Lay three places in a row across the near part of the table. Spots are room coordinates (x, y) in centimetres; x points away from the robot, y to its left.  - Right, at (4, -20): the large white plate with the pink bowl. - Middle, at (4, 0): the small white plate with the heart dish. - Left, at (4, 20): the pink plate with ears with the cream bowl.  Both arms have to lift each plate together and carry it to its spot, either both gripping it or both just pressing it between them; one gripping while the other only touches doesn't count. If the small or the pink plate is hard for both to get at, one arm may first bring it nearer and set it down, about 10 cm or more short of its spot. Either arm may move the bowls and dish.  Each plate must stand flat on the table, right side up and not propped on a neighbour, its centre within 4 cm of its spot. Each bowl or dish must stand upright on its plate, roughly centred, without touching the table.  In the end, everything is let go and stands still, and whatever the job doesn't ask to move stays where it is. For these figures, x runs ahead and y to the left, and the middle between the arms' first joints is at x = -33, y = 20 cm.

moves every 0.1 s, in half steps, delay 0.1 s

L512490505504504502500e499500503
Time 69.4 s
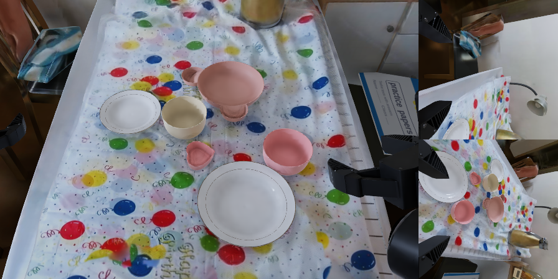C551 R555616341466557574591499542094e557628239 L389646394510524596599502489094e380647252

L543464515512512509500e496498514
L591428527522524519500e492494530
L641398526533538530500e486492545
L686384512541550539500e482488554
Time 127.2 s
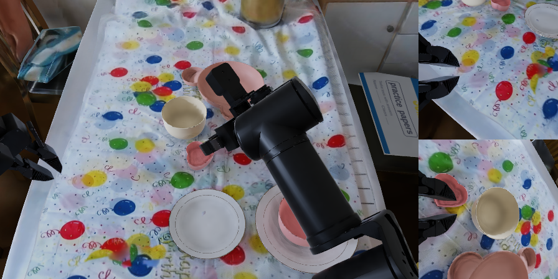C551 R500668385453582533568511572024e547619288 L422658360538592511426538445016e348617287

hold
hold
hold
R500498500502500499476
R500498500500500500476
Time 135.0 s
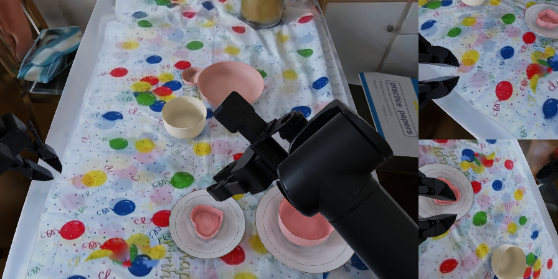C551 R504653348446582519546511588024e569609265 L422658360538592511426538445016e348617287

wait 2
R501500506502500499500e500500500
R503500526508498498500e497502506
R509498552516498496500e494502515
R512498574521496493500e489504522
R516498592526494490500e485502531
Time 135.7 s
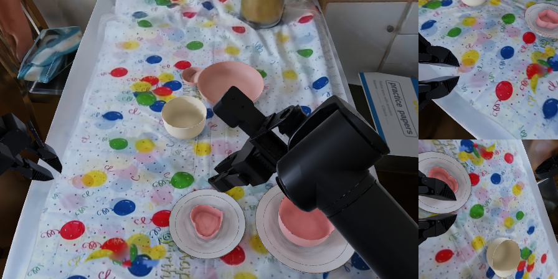C551 R505653355447581525545502589024e569610267 L422658360538592511426538445016e348617287

R517498603529492486500e485502538
R522498612532488480500e482498545
R520498613534484474500e479496549
R520500608534480467500e477492552
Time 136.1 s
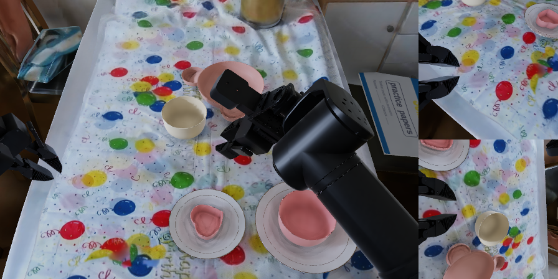C551 R509652377455580539536476590024e565609274 L422658360538592511426538445016e348617287

R520502604531474462500e476488555
R517504596528470456500e474482556
R521506587526470453500e476476555
R522510575522468449500e475474553
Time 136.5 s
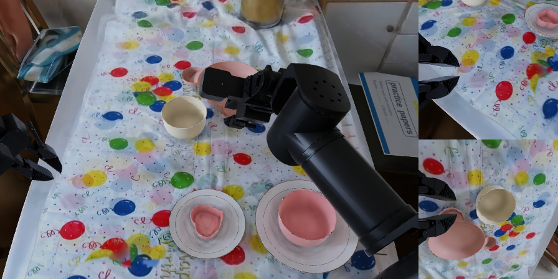C551 R514652400472581552502446584024e560606287 L422658360538592511426538445016e348617287

R529512564515466445500e476470551
R532512553511466446500e476468548
R542510545507470448500e480468541
R546508536505474451500e481468536
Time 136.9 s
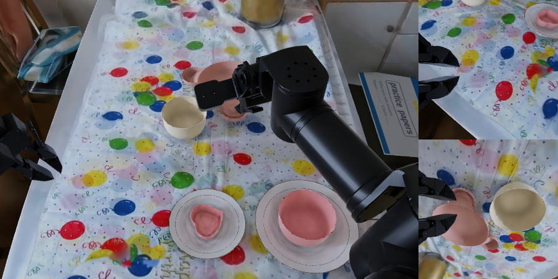C551 R520655411492583555460447575025e555600296 L422658360538592511426538445016e348617287

R548506528500478456500e483472530
R543504519498482464500e486476524
R533502514499488473500e489482518
R523500508500494484500e494488510
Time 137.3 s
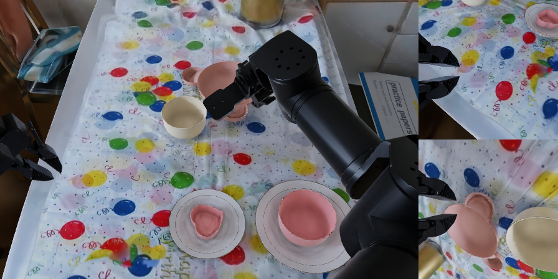C551 R529656415507583555438460568025e552596301 L422658360538592511426538445016e348617287

R506500503499498494500e498496504
hold
hold
hold
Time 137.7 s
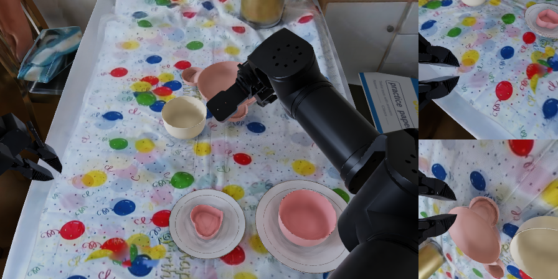C551 R530656415508584554437462568025e551595302 L422658360538592511426538445016e348617287

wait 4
R498508505
R499518510
R499522510
R500518504
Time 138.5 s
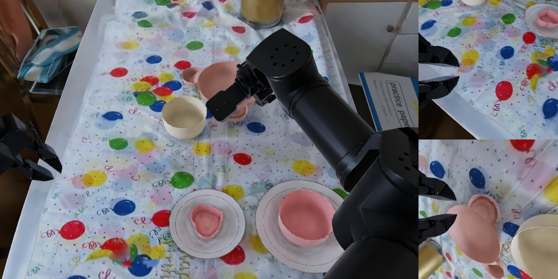C551 R530658417508583555437462568025e550595303 L422658360538592511426538445016e348617287

R501514506
R502516508
R501516506
R503514505
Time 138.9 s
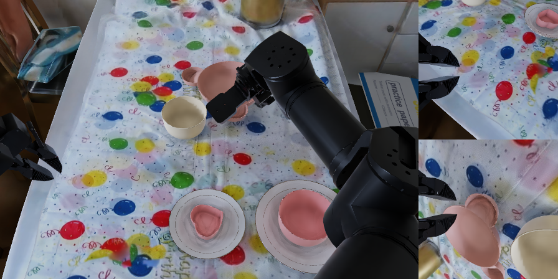C551 R530660419508583554437462568025e548596304 L422658360538592511426538445016e348617287

R501512506
R503512505
R500512504
R502510503
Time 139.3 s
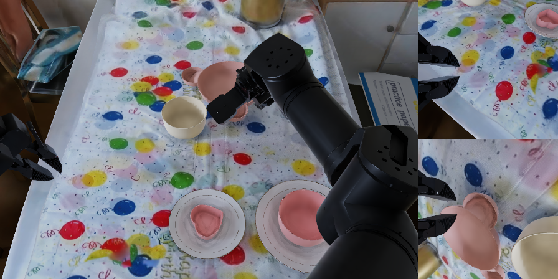C551 R530663420508583554437462568025e546596305 L422658360538592511426538445016e348617287

R500508504
R502508503
R500508504
R502508503
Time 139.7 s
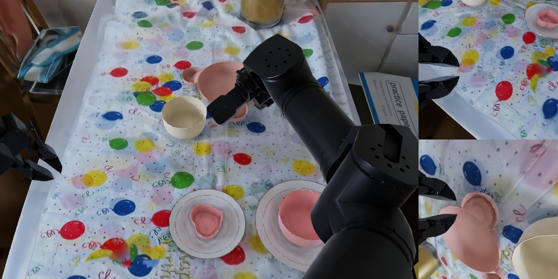C551 R530664421508584554437462568025e544596306 L422658360538592511426538445016e348617287

R500508504
R502510503
R499510503
R501508502
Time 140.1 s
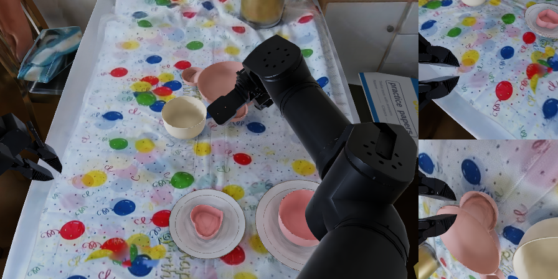C551 R530665422508583554437462568025e543596307 L422658360538592511426538445016e348617287

R502508503
R502508503
R501506502
hold
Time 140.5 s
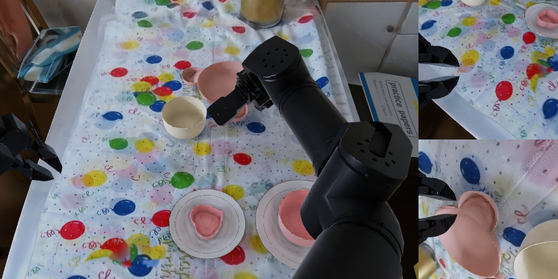C551 R531667422508584554437462568025e541596308 L422658360538592511426538445016e348617287

hold
hold
R500500500502498499475
R500498500502498499475
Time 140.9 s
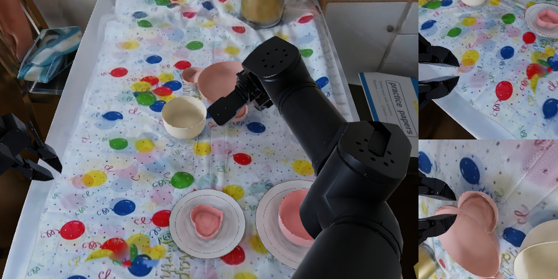C551 R530667422508583555437462568021e541596308 L422658360538592511426538445016e348617287

R501500497500500500483
R501500497
hold
R502500499
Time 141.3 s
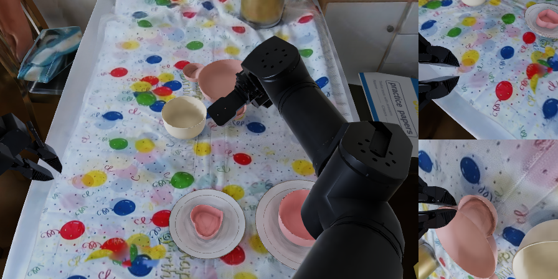C551 R530666422508583555436462567004e542596308 L422658360538592511426538445016e348617287

R501474497
R500448496
R496410500
R491388500
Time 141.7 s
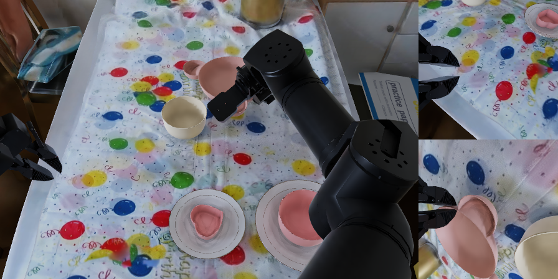C551 R530660421509584554436463568004e544594307 L422658360538592511426538445016e348617287

R493424504
R496470505
hold
hold
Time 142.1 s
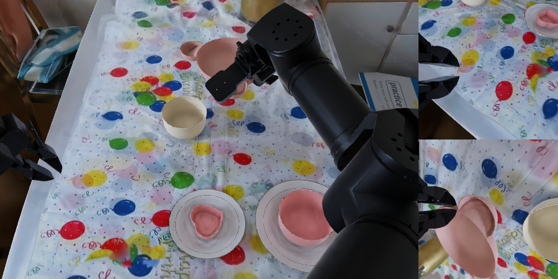C551 R529648422508583555436462567004e547591306 L422658360538592511426538445016e348617287

R490500490
R481500483
R476498482500498500496
R476498482
R477498483501498502496
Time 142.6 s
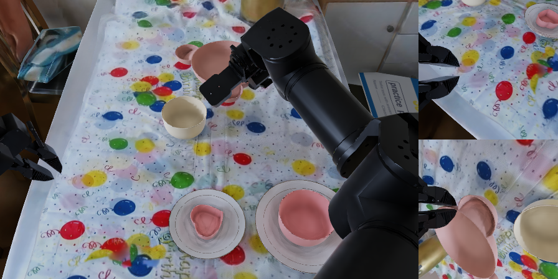C551 R526648418509583555436463567004e549592305 L422658360538592511426538445016e348617287

R476498482
R478496481500498500496
R476496482
R476496482500496500496
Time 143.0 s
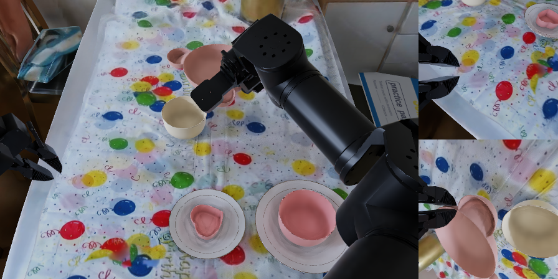C551 R521648414508583555435463566004e551593302 L422658360538592511426538445016e348617287

R478496481
R478496482
R477496483501498502496
R479498484
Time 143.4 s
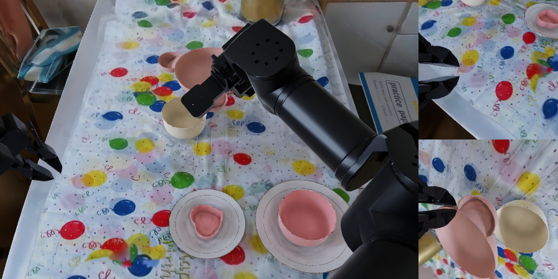C551 R516647410506583555434462565004e553594301 L422658360538592511426538445016e348617287

R481496483502498499496
R478496482
R478496481500496500496
R478498481
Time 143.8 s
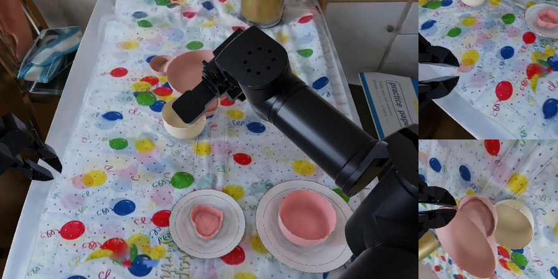C551 R512647407506583555432463563004e554595300 L422658360538592511426538445016e348617287

R478496482
R476496482502498499496
R478496482502496499496
R481498483
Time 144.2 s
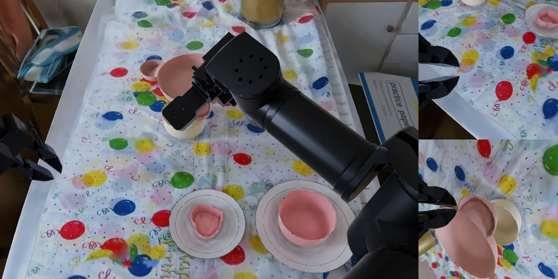C551 R507646403505583556431463562004e554596299 L422658360538592511426538445016e348617287

R481498483
R478498481500496500496
R476498482
R478498481
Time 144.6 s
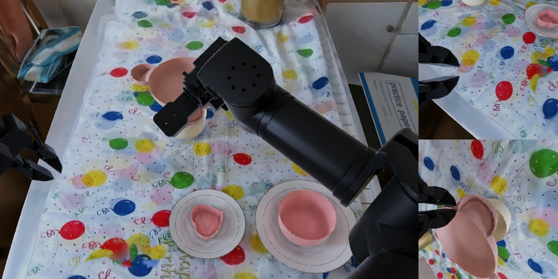C551 R503646400504583556430463561004e555597298 L422658360538592511426538445016e348617287

R478498481500498500496
R475498480500496500496
R478498481
R478498482502496499496
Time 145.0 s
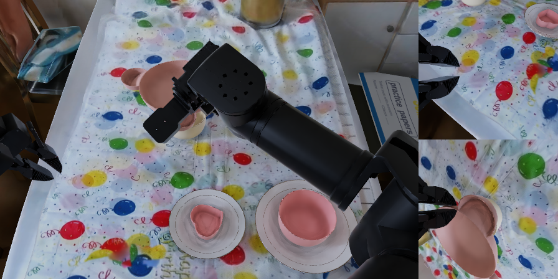C551 R499645396503583556429463560004e555597298 L422658360538592511426538445016e348617287

R478500482
R478500482
R478500481500496500496
R475500480
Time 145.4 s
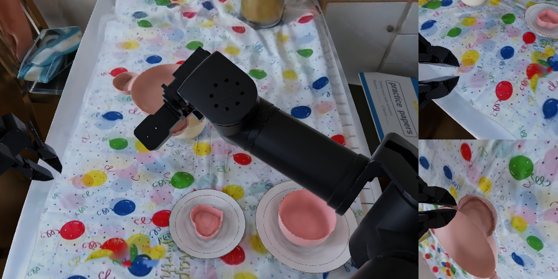C551 R495645392503583556428463558004e555598297 L422658360538592511426538445016e348617287

R475500480
R475500480500498500496
R473500481500496500496
R478500482
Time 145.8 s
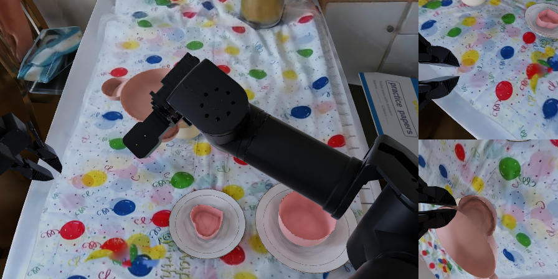C551 R490644388502583556427463557004e554599297 L422658360538592511426538445016e348617287

R476502482500496500496
R475502480
R475502480500496500496
R473504481
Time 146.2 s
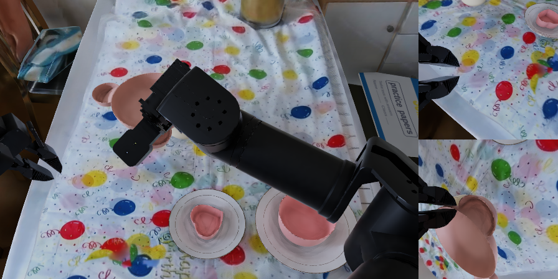C551 R486645385501583556425463555004e554600297 L422658360538592511426538445016e348617287

R475504480500496500496
R474504478
R475502480
R476504482500496500496
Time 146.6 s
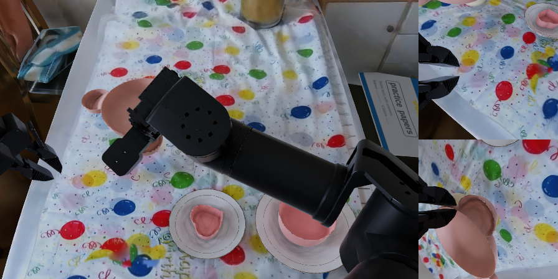C551 R481645380500583556424463554004e552602297 L422658360538592511426538445016e348617287

R477506483
R478510482
R475512480500496500496
R475512480
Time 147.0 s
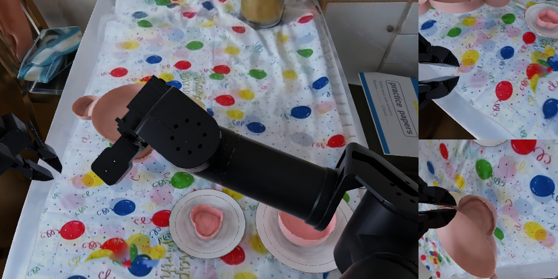C551 R477647377499583556423463552004e551603298 L422658360538592511426538445016e348617287

R476512482
R476512482500496500496
R477512479
R479510484
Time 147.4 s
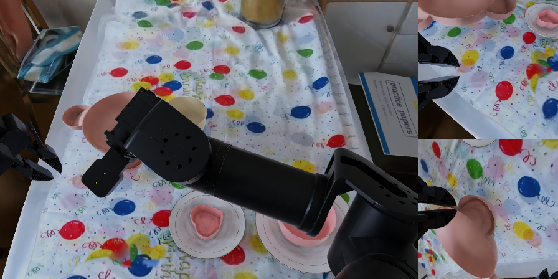C551 R472649374498583556422463551004e549605298 L422658360538592511426538445016e348617287

R480516486
R484522488500498500496
R485526486
R486526487500496500496
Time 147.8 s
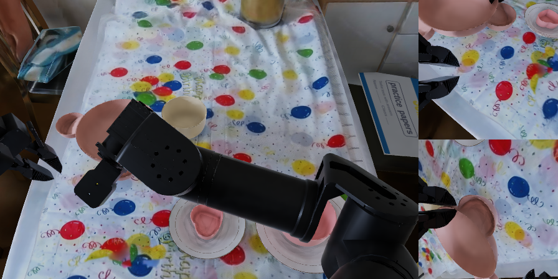C551 R470652371498583556421464550004e548607298 L422658360538592511426538445016e348617287

R484524488e497502502
R487522489
R489516493
R494514497
